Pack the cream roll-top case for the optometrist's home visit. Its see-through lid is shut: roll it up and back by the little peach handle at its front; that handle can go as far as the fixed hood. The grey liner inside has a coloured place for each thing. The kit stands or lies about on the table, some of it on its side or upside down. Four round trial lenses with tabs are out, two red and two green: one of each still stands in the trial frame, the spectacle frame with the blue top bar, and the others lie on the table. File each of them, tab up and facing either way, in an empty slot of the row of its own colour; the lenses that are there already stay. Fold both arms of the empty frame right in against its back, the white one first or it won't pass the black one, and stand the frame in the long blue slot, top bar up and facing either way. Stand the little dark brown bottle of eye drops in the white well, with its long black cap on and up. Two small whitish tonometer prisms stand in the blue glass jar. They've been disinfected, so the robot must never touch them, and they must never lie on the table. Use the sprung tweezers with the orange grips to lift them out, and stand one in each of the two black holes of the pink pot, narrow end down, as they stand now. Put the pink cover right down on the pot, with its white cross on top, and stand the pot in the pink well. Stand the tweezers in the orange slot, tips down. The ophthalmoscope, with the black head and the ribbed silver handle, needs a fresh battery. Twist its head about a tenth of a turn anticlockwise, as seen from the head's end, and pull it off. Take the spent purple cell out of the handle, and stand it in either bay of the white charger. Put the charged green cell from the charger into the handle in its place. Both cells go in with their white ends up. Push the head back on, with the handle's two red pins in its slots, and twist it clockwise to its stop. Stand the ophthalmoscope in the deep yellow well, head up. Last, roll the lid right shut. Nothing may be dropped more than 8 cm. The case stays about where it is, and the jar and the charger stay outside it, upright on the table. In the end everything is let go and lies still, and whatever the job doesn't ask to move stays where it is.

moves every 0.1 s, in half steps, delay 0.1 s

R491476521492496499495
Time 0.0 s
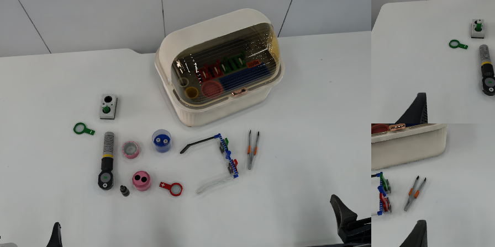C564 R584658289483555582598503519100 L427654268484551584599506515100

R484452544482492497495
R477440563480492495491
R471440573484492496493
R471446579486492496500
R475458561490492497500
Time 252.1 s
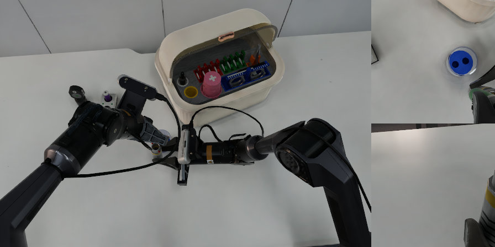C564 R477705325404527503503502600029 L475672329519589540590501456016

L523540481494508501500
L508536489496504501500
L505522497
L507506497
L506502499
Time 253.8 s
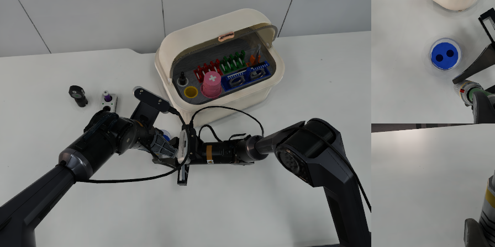C564 R477705325404527503503502600029 L479679326520591536587500451016

L500508500
L500504500
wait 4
L498516502
L498530502
L498538502500498498500
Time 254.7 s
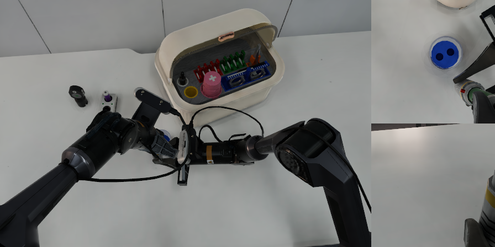C564 R477706325404527503503502600029 L479681326519592534587500450016

L498538502
L498536502
L498536502505498497500
L498522502
L497510504
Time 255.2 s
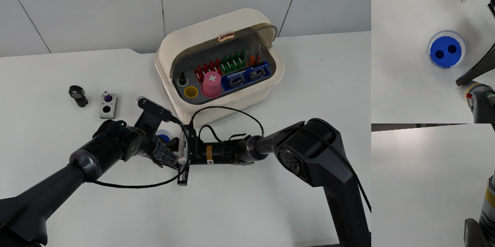C564 R477706325404527503503502600029 L479689325520592535587500450016

L497500504
L496500501
L496498501
L496498501
L496500501
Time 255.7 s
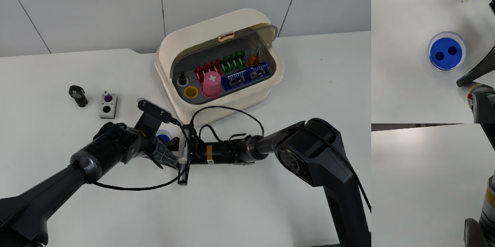C564 R477706325404527503504502600029 L479690326520591536587500450016

hold
L498500500500500500514
L498498498500500500512
L498498500500500500506
hold
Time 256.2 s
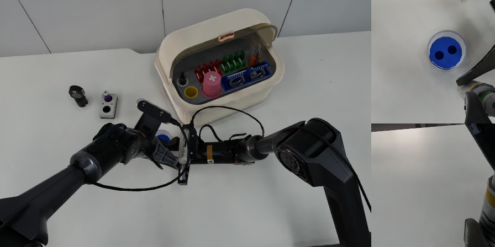C564 R477706325404527503504502600029 L479690325520591536587500451027

L500496502
L500496502
L491472493
L482448485504498499500
L464438497515492496500
L448442511523488493500
L414452538537478493506
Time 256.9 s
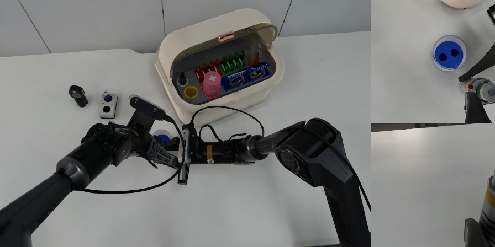C564 R477706325404527503504502600029 L476682325522588541588500453027

L390454565550470491506
L373474581551466493509
L367492586547466497506
L373522585538470499508
L379548584530474500506
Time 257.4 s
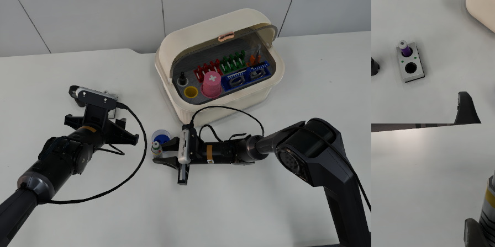C564 R477706325404527503504502600029 L452677338513570570597506476039

L393576582525480497509
L408590582523486495506
L421596586527492494509
L425594588533494493507
L426574580542496492510
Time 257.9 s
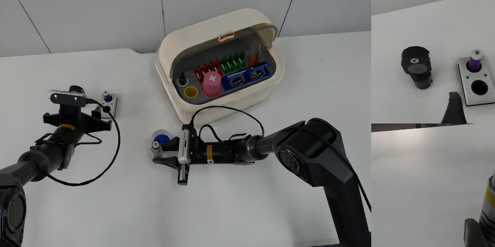C564 R477706325404527503504502600029 L429696355502558581600506493053

L426556568548498491507
L434530539544498490500
L443512518538496491500
L471498508523498493500
L491494507513502496500
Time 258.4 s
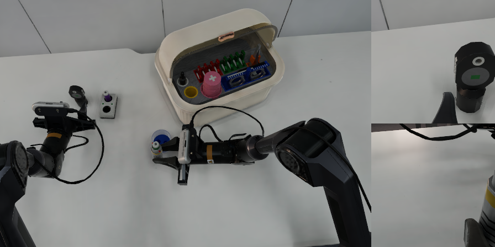C564 R477706325404527503504502600029 L414708364500536593600502499061

L503494508506504499500
L507496507
L507498507
L507500505
L507500505
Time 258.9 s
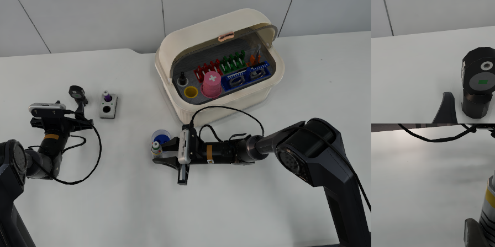C564 R477706325404527503504502600029 L413707364501532595600501499061

L506500503
hold
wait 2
L503506521
L507510537
L509512540
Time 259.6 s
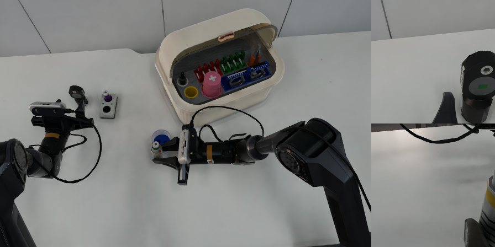C564 R477706325404527503504502600029 L413707367502530595600501498061

L507518533
L502520529
L499518524
L499516520
L500514516
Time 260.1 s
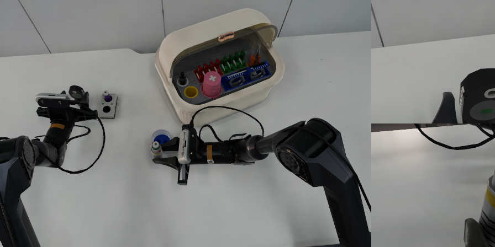C564 R477706325404527503504502600029 L415708374503530595600501496061

L500514514
L500514514
L500514516496498497500
L498512512
L499510506
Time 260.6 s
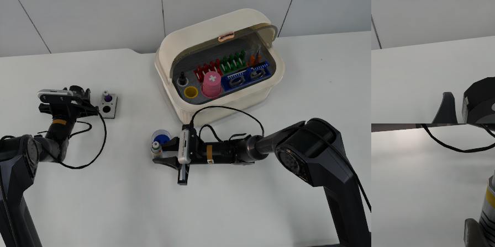C564 R477706325404527503504502600029 L415710377503529596600501497061

L500510502
L500510500
L500508498
L500508498
L502506498
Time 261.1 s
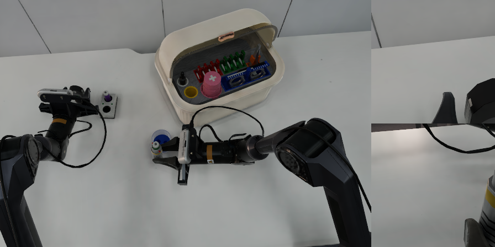C564 R477706325404527503504502600029 L415710378503530595600500497061

hold
hold
hold
L498498500500500500492
L498500500500500500492
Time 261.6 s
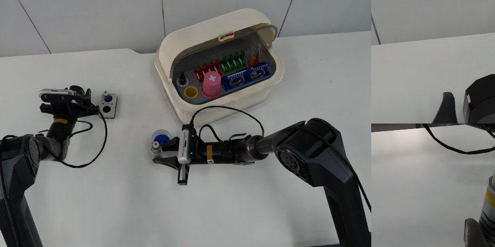C564 R477706325404527503504502600029 L415711378503531595600500497060

L498498500500500500485
L498498500500500500485
L498500500500500500485
L500498500500500500488
L498498500500500500490
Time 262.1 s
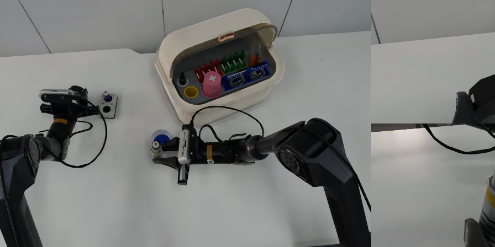C564 R477706325404527503504502600029 L415711378502531595600500497040

L498498500500500500492
L500498500500500500492
hold
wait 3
L500476500
L500450498
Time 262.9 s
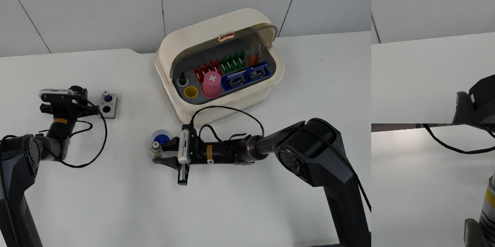C564 R477706325404527503504502600029 L415711378502532595600500498040

L507440493
L516444490
L544448472500502502490
L573448456497502504490
L598436439497504506490
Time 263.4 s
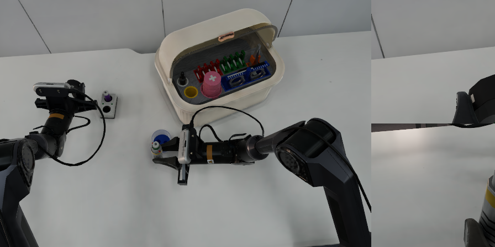C564 R477706325404527503504502600029 L418700375502532595600500498040

L607426432501506508490
L607422428503506507490
L607420428505508507490
L605422428507508505490
L605424426508510503490
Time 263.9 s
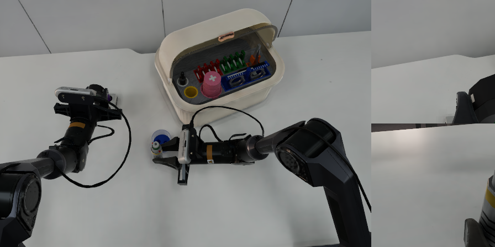C564 R477706325404527503504502600029 L441683361506531595600504492040

L606428424508512501490
L604430420508514499490
L605438416507516497490
L605444412505516495490
L600464405497516495490
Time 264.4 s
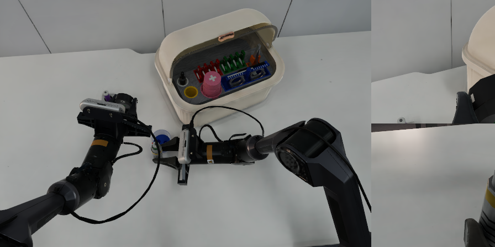C564 R477706325404527503504502600029 L464667345517525595598504481040

L595482398491516495490
L564518418486510498490
L536548443484504502490
L514558472490500503490
L503556490
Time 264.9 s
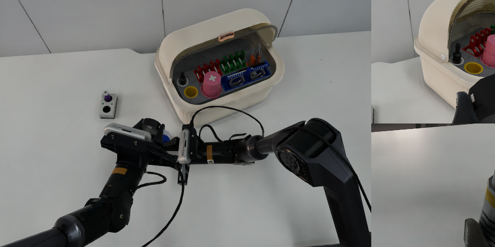C564 R477706325404527503504502600029 L480667328526531591596499473040

L498546500
L502536502
L502520502
L502508502
hold
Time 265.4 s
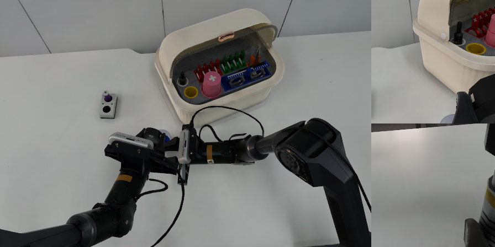C564 R477706325404527503504502600029 L479675327525533591597499474040

hold
hold
L500502502
L499504504
L501508504500500502490
